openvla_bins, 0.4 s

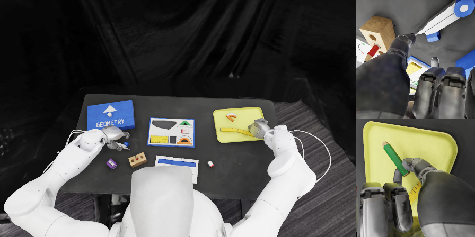R 453 46 1206, 36 -27 90, 84 50 -19, 10, tips -40 -88 193, -40 -103 194, -22 -77 99, -3 -78 93, 16 -85 82. L -299 132 1148, 13 47 87, 30 -86 42, 50, tips -53 64 200, -53 123 199, -28 75 100, -8 77 94, 9 86 86. Camera 1154, 0 -43 -90

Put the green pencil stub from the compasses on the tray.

130 129 129 131 132 122 0 128 128 128 128 128 128 128 128 128 128 128 128 128 128 128 128 128 128 128 128 128 138 128 128 128 128 128 128 128 128 128 128 128 128 128 128 128
